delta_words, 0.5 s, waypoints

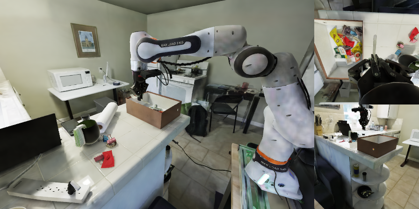R -97 278 689, -2 100 1, -61 -1 -79, 10. Camera 471, 1 42 91, 100 -2 0

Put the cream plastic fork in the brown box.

R right 16 down 9 away 103 tipaway 1 cw 4 tipleft 1 close 10
